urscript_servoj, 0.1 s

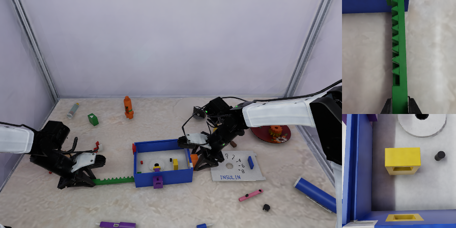R joints 35 116 80 -35 -29 -55, 306 -73 60, -7 56 -83, 99 10 -1, 54. L joints -9 89 40 -30 33 72, 246 267 39, 6 -57 -82, -99 -10 0, 16. Camera -169 10 665, 77 0 -64, 0 -100 0
servoj([0.6076, 2.0252, 1.3888, -0.6050, -0.5069, -0.9644]) # right
rq_move(110) # right
servoj([-0.1626, 1.5498, 0.7015, -0.5305, 0.5777, 1.2552]) # left
rq_move(212) # left

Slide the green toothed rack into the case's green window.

servoj([0.6076, 2.0252, 1.3888, -0.6049, -0.5071, -0.9663]) # right
rq_move(121) # right
servoj([-0.3008, 1.5803, 0.7187, -0.4308, 0.5503, 1.0857]) # left
rq_move(221) # left
